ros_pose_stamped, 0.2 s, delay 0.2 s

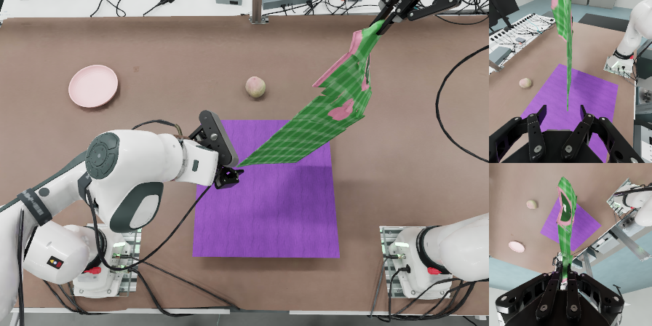R 315 -179 667, -27 41 -87, -82 -57 -1, 12. L 199 70 357, 27 -53 -80, -91 -42 -3, 76. Camera -39 31 1042, 32 2 -95, 0 -100 -2
right_pose: {position: {x: 0.3147, y: -0.1791, z: 0.6674}, orientation: {x: -0.857, y: 0.448, z: 0.223, w: 0.120}}
right_gripper: {position: 0.0117}
left_pose: {position: {x: 0.1991, y: 0.0700, z: 0.3574}, orientation: {x: 0.798, y: -0.516, z: 0.271, w: 0.157}}
left_gripper: {position: 0.0758}

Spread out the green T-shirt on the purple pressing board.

right_pose: {position: {x: 0.3149, y: -0.1790, z: 0.6674}, orientation: {x: -0.857, y: 0.448, z: 0.224, w: 0.121}}
right_gripper: {position: 0.0002}
left_pose: {position: {x: 0.2086, y: 0.0408, z: 0.3403}, orientation: {x: 0.792, y: -0.521, z: 0.264, w: 0.177}}
left_gripper: {position: 0.0711}
